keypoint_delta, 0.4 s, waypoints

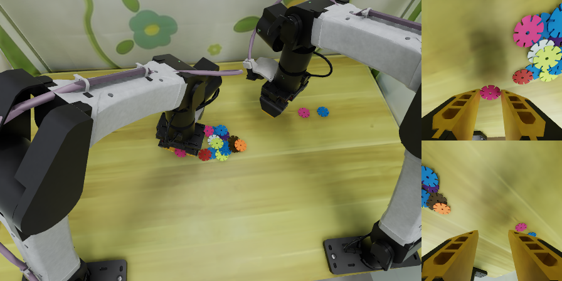R 192 544 372, 5 100 -3, 66 -1 75, 45. L -42 584 266, -3 100 -4, 97 2 -25, 32. Camera 621, 4 90 44, 100 -5 0

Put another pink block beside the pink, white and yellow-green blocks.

R342499467528503496503495524 L334490517502500531513501483
